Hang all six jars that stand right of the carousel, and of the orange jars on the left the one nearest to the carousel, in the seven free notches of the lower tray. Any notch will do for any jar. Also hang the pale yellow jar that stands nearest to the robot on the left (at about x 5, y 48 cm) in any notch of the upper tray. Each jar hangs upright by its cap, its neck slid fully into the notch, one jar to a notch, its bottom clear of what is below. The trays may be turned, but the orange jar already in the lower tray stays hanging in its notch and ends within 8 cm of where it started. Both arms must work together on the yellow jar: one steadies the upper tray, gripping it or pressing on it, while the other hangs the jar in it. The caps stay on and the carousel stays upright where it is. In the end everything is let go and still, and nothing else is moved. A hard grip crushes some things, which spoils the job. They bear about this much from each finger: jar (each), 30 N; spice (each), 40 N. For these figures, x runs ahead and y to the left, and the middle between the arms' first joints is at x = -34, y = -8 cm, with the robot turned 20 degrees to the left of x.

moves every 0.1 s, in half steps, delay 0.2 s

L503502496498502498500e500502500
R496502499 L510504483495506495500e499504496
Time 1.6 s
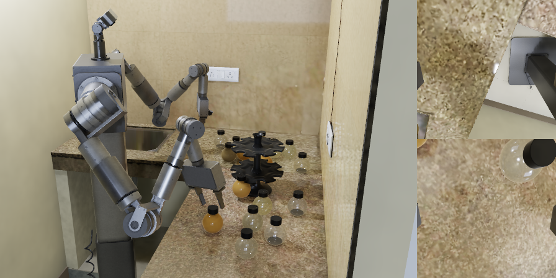C521 R504689590529596503572480434080e454681551 L491690802496600501512502401080e440668819

R496502499 L523510469491510493500e499506494
R496502499 L533514454488514488500e495510489
R496502497 L543516441484518482500e492516487
L550516428481522477500e488520484
L552514418479526475500e486522482
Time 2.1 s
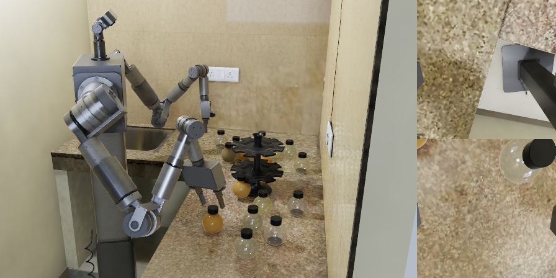C521 R504689591529596503572480434080e454681551 L498692795505600493503493400080e438669818

L557508409478528471500e484524482
L560500403476526466500e483524479
L561490399475526464500e481526477
L559482399475528460500e479528475
L558470401478524456500e477526475
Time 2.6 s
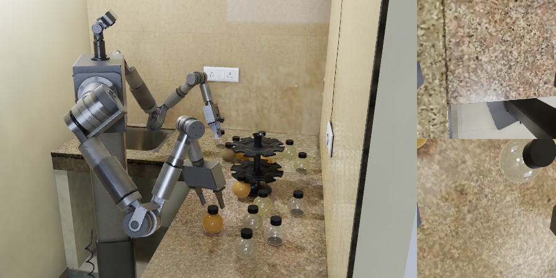C521 R504689590529596503572480434080e454681551 L513694774527592472478478405080e435675814

L552462406480522457500e477526475
L547452412480520457500e477524475
L541446421482516457500e477524477
L536440432484514455500e475522476
L528438443484510457500e475522476
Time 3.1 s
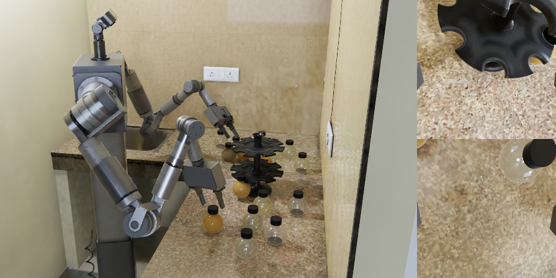C521 R504689590529596503572480434080e454681551 L531683747554564445445478420080e428682807

L523438451485506462500e477520479
L520440460489504464500e481516479
L514444470491502466500e482514481
L509452479492502473500e484512484
L504462484493500479500e488510486
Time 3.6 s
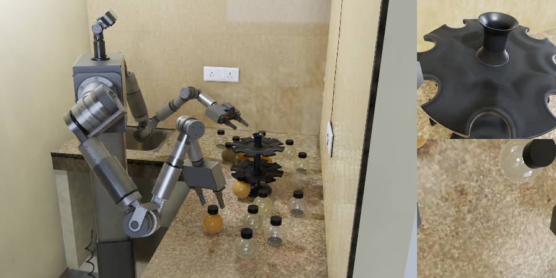C521 R504689590529596503572480434080e454681551 L539665735569532435434493425080e422687802

L503470490494500485500e491506491
L501486492497502494500e497502495
L501494496e500500498
L499498496
L499498496
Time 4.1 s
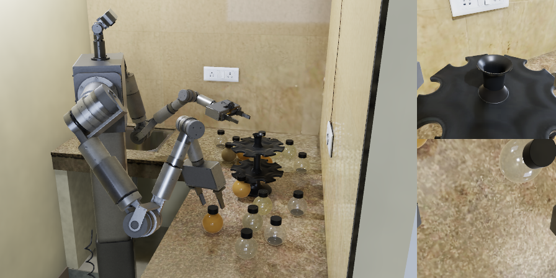C521 R504689590529596503572480434080e454681551 L540658733573518434433501426080e419689799

L499498496
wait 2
L516528486e497504490
L541586465e495508475
L542602461e494510473
L517558480e494506485
L503516494
hold
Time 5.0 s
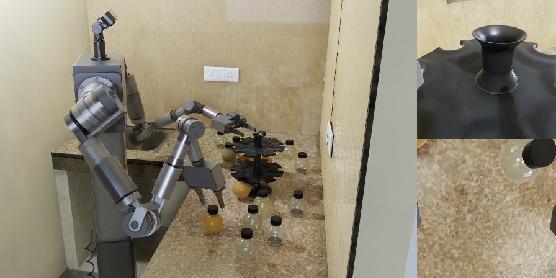C521 R504689590529596503572480434080e454681551 L547672727573518434433501426080e419690796

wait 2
L514504486e510498489
L543512452e538488473
L563516424e558480462
L550510432e549482466
L521500467e522490485
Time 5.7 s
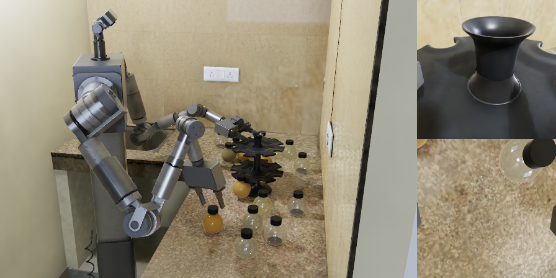C521 R504689590529596503572480434080e454681551 L552675720573518434433500426080e422689792

L505496491
hold
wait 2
R505500505502498500500e502500502
R518502517506492503500e505500509
R532504531512486504500e510502518
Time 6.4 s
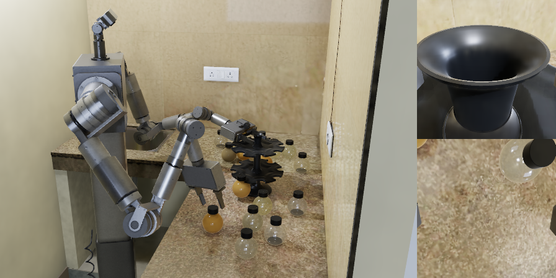C521 R504689590529596503572480434080e455681552 L557675714573518434433500426080e428687789

R546506547518480504500e513502526
R558508559523476505500e517502535
R567510570527472506500e520502541
R571510581532470504500e522500545
R576510589536470501500e523500550
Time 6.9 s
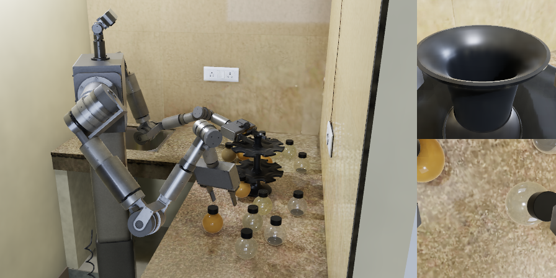C521 R516691601524595522584492446080e457681557 L557675714573518434433500426080e428687789

R578512594539470497500e523498554
R577514598541472496500e522496556
R573514599539476495500e522494556
R567516598537480493500e522492556
R559518595535482493500e519492553
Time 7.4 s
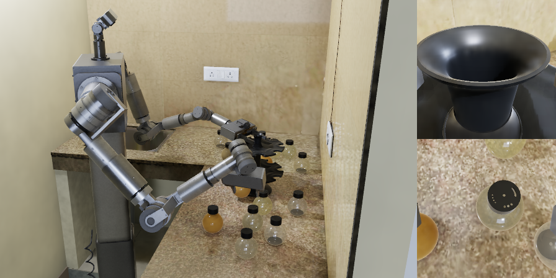C521 R535694622516582555595502470080e463681569 L557675714573518434433500426080e428687789

R552522590533486495500e517490551
R543520583529492494500e514490546
R534520573525494495500e511492540
R522518560519496497500e510492532
R514512544513498496500e505494523
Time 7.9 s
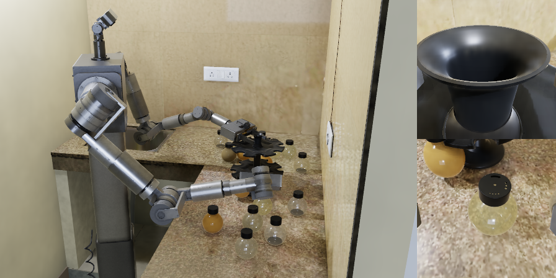C521 R551700648511558581599501486080e468679583 L557675714573518434433500426080e428687789

R509508525506498497500e504496515
R503502510e505496507
hold
hold
hold
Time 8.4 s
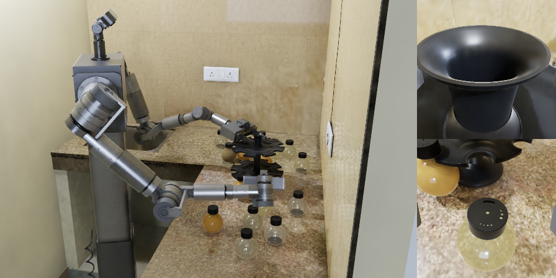C521 R554703655511551585599500488080e469677587 L557675714573518434433500426080e428687789

hold
R506522517e503498508
R511566550e504494527
R506576559e503494533
R497536534e501496518
R497506510
hold
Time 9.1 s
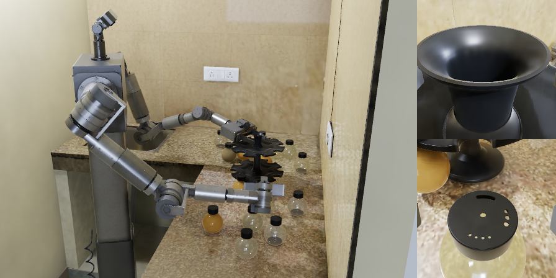C521 R556714664511551585599500487080e469677592 L557675714573518434433500426080e428687789

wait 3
R500500502500500500495
R500500500500500502495
R500500500500500500492
R502498500500500500492
R500502500500500502492
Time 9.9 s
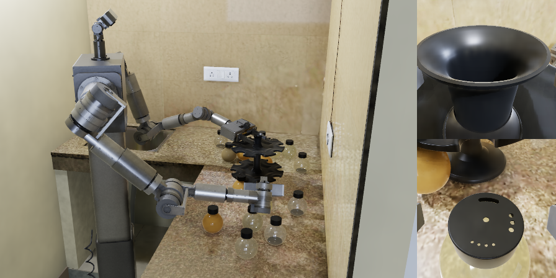C521 R556714664511551585599500488074e469677592 L557675714573518434433500426080e428687789

R500500500500500500492
R500500500500500500492
R500500500500500500492
R500498500500500500492
R500500500500500500492
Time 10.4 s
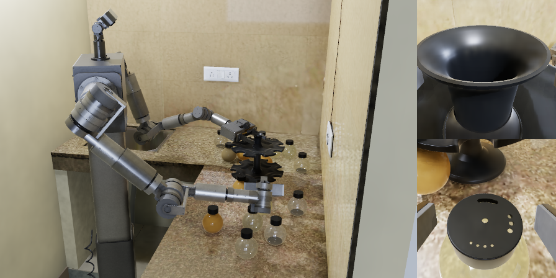C521 R556714664511551585599500488059e469677592 L557675714573518434433500426080e428687789

R500500500500500500492
R500500500500500500492
R500500500500500500492
R500500500500500500492
R500500500500500500492
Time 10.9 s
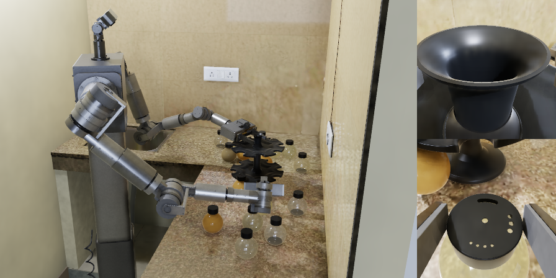C521 R556714664511551585599500488044e469677592 L557675714573518434433500426080e428687789

R500500500500500500492
R500500500500500500495
R500500500500500500495
R500488500500500500506
R500476500
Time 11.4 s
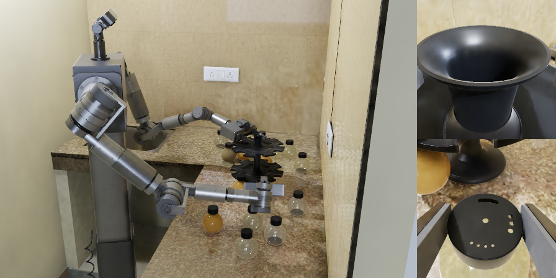C521 R556714664511551585599500488041e469677592 L557675714573518434433500426080e428687789

R500472500
R500476500
R502488500
hold
hold
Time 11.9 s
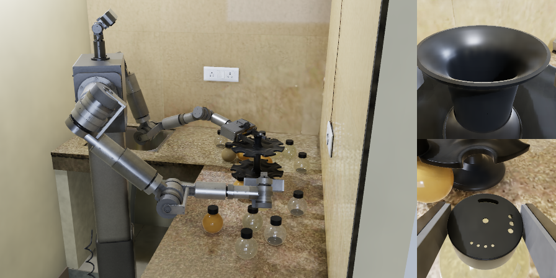C521 R556709664511551585599500488041e469677592 L557675714573518434433500426080e428687789

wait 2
R500500512502500498500 L500502500500500500495
R501502524 L500500500500500500495
R499502518 L500500500500500500492
R501500518502500498500 L500500500500500500492
R503500523 L500500500500500500492
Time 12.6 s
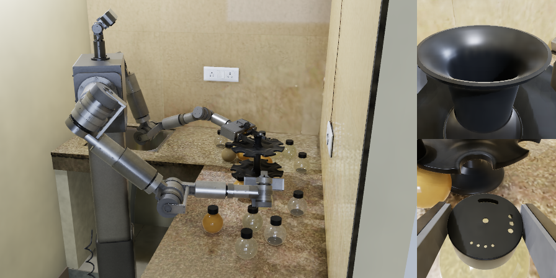C521 R556708667511550586599499487041e470676594 L557675714573518434433500426074e428687789

R499500520502498500500 L500500500500500500492
R499500518504498499500 L500500500500500500492
R501500518 L500500500500500500492
R499502520 L500500500500500500492
R500500512 L500500500500500500492
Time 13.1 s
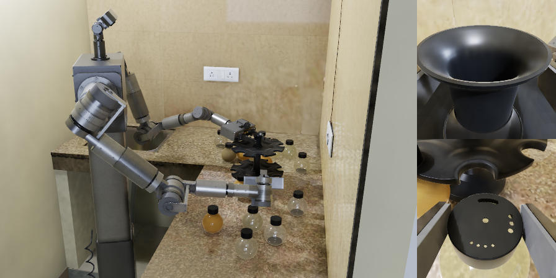C521 R556709671511548587599498488041e470676596 L557675714573518434433500426059e428687789

R501498510502500498500 L500500500500500500492
R502500512 L500500500500500500492
R500502514 L500500500500500500492
R500500514 L500500500500500500492
R501500510 L500500500500500500492
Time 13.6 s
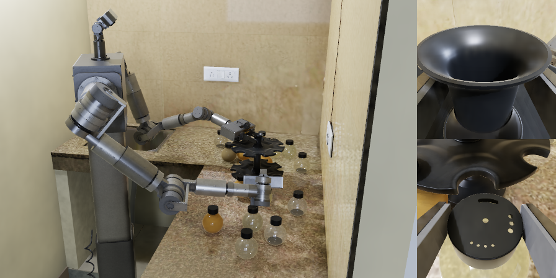C521 R557709675512547587599498488041e470675598 L557675714573518434433500426042e428687789

R499500510502500500500 L500500500500500500492
R499498510 L500500500500500500495
R499500508 L500500500500500500495
R501500508 L500500500500500500506
R501500508
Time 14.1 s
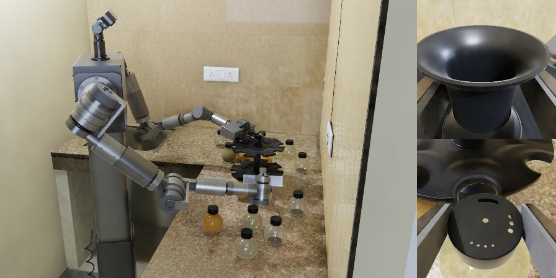C521 R557709678512546588599498488041e470675599 L557675714573518434433500426038e428687789

R499500506
R499500506
R501500506
R499500504
hold
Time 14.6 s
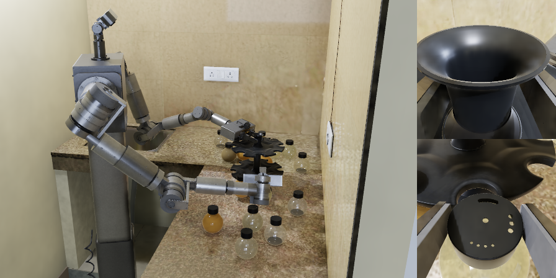C521 R557709679512546588599498488041e470675600 L557675714573518434433500426038e428687789

hold
L500502500
L498504500
L500504500
L500506500
L500506502
L500506502
L500506500
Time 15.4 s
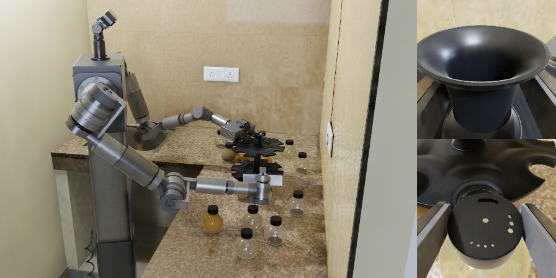C521 R557709680512546588599498488041e470675600 L557675714573517434433500426038e428687789

L498506500
L498504500
hold
hold
hold
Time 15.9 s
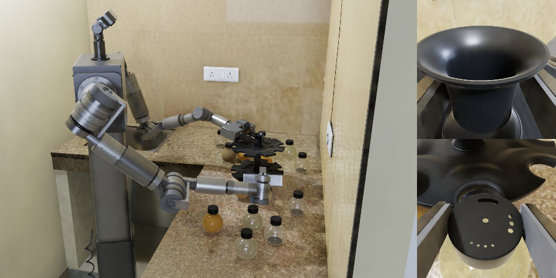C521 R557709680512546588599498488041e470675601 L557675714573516434433500426038e428687789

hold
R501502510
R501502520
R499500524
R499498520
R498498518
R498498516
R500500516
